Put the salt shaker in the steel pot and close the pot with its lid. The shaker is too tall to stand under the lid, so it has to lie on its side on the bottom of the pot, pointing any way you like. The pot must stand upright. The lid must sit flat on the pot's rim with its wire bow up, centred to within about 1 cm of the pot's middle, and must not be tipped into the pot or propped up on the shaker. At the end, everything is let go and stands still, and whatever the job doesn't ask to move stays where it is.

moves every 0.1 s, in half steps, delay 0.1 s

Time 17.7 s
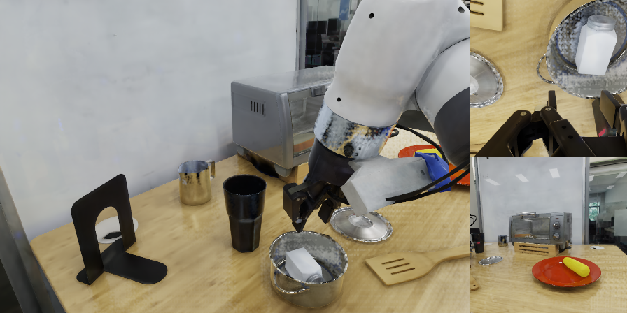C524 R532574357488596526411501454050e623444298

R585496538483468487500
R583496539483468487500
R583496539483466487500
R579494537484466488500
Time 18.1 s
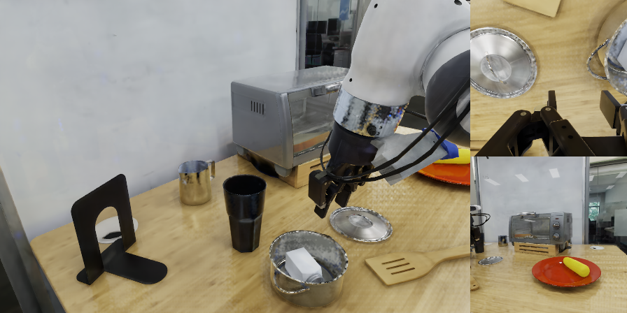C524 R542575365491598519418503443050e627443300

R578496538482466490500
R575498537482466490500
R568498537482466490500
R543494519486474492500
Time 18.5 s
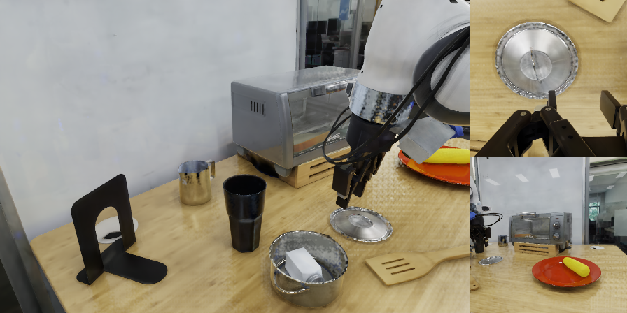C524 R555576375495599512428504430050e629443304

R530504512484476493500
R522514506484476493500
R519520505485476495500
R517522509485478495500
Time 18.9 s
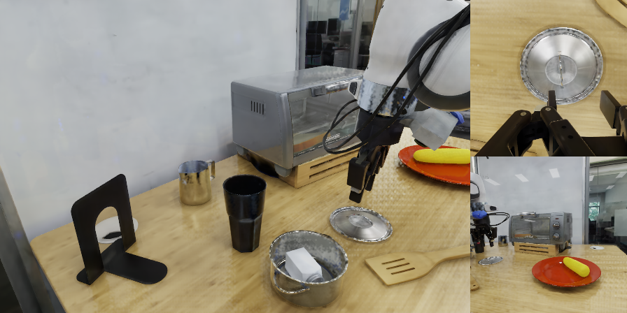C524 R560577379497600508436504423050e630444306

R509518504486484496500
R503518498487486498500
R499516494487488498500
R498518492487488498500
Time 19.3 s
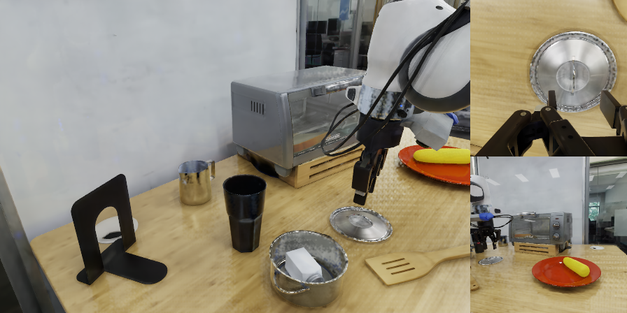C524 R562580381499600505440504420050e628445308

R498518492487488498500
R498518492488488500500
R498518492488488500500
R497512490490492499500
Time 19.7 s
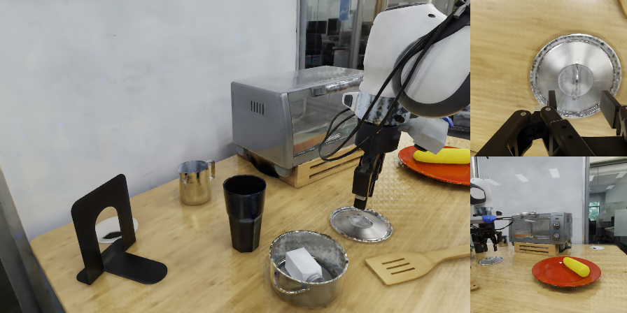C524 R563583382500600504443503418050e627446310

R497506490491494501500
R496500489491494501500
R496498489492494502500
R496496489492494502500
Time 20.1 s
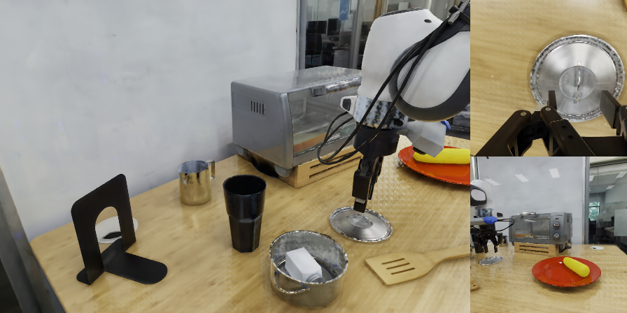C524 R563584382501600503444503417050e626447311

R497496488492496502500
R498496489494496501500
R499496494
R500498496
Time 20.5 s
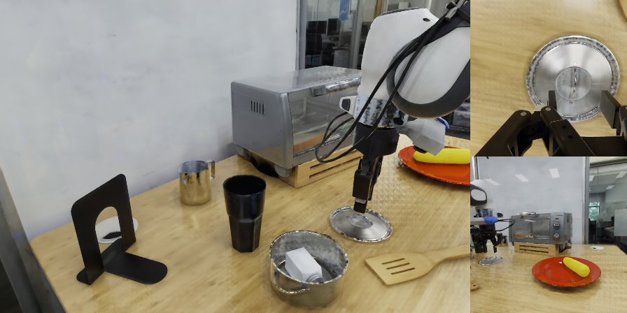C524 R562584381500600500446500416050e626447311

hold
hold
hold
hold
R502508499500502500470
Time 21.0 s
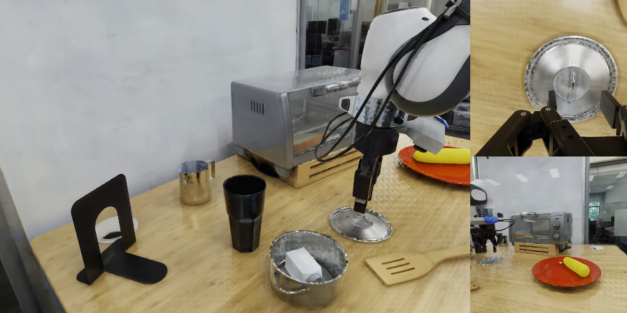C524 R562584381500600500447500416050e627447311

R502516499500502500470
R502526499500502500473
R500532500500500500483
R499536503500500500492
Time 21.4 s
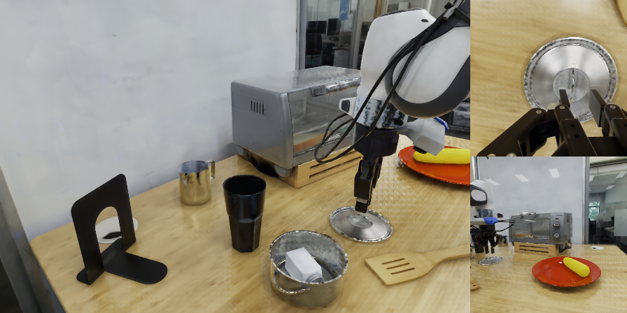C524 R562585380501600499446499416019e626448312

R498534504
R495526507
R492524510
R492524510
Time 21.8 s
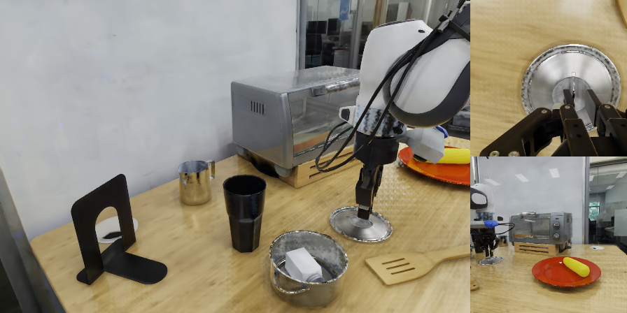C524 R563588379502600498446499416020e625449313

R490526511
R490522511
R492518510
R493512511
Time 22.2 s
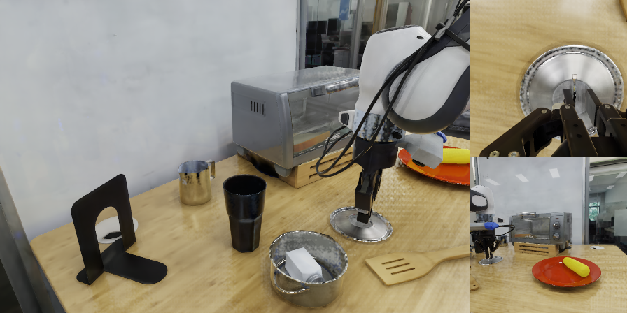C524 R563591379502600498446499416020e624449314

R491510512
R491508512
R490508511
R492508507
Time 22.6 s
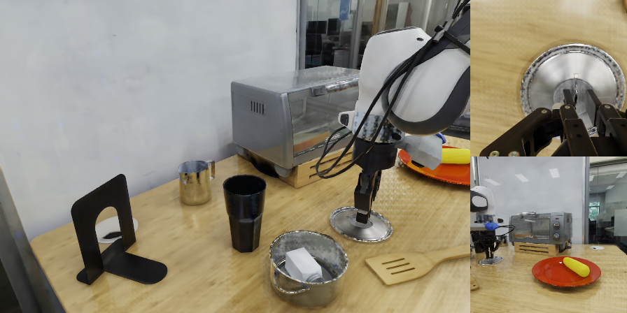C524 R563591380501600498446499416020e624450314

R496506505
R498504504
hold
hold
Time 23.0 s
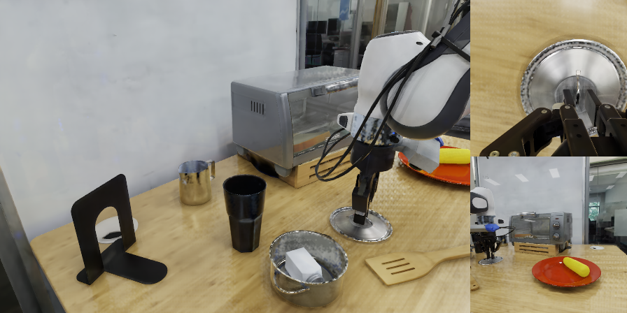C524 R562592381500600499446500416020e623450315

hold
hold
hold
R501498497500500500481
R501498497500500500480
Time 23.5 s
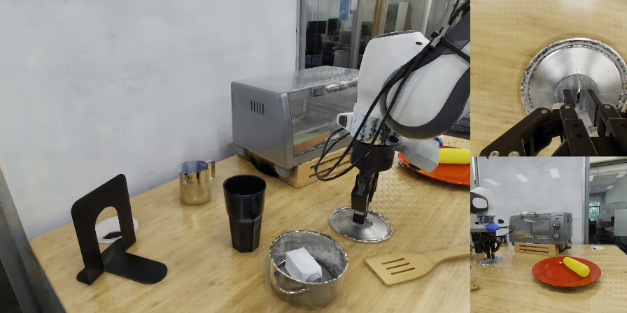C524 R562592381500600500446500416017e623451315

R501498497500500500484
R502498499500500500493
hold
hold
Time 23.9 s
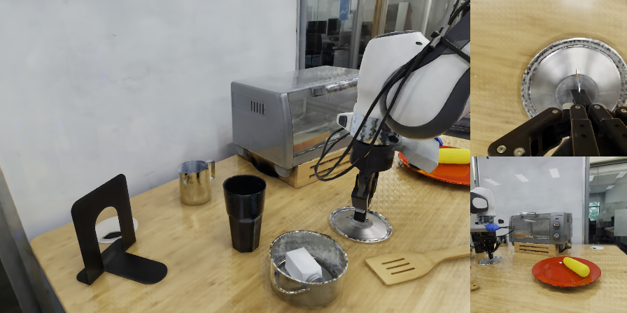C524 R562592381500600500446500416003e623450315

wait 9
R501476497
R501452497
R494416490
R492388482
R472396461
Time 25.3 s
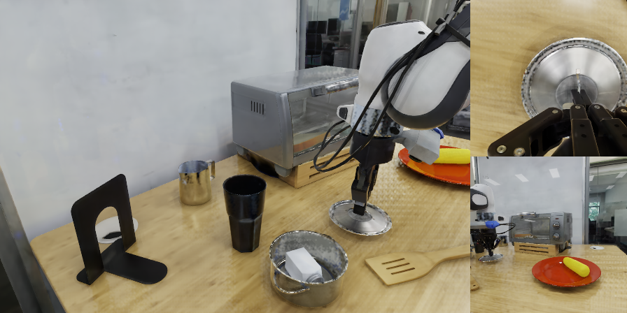C524 R561585381499600500447500415003e626448312

R456416445
R442442432
R457470446500504496497
R455486447499506494497
